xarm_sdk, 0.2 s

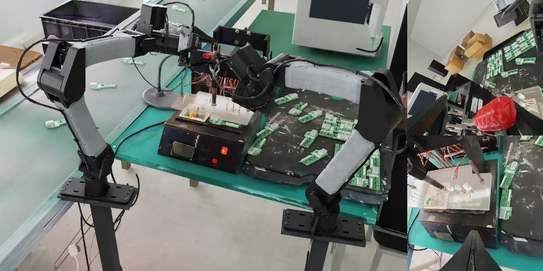R 217 -74 220, 67 23 -71, -5 -93 -35, 0. L 296 46 330, 25 -95 -19, -68 -3 -74, 58. Camera -876 -176 883, 80 17 -58, 21 -98 0
right.set_servo_cartesian([216.9, -74.2, 220.1, -153.6, -37.6, -20.0])
right.set_gripper_position(0)
left.set_servo_cartesian([295.9, 46.5, 330.5, -104.5, -40.6, -155.7])
left.set_gripper_position(500)

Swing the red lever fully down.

right.set_servo_cartesian([240.2, -40.2, 216.3, -151.4, -38.3, -22.3])
left.set_servo_cartesian([287.3, 44.7, 308.3, -102.2, -23.6, -159.9])
left.set_gripper_position(503)
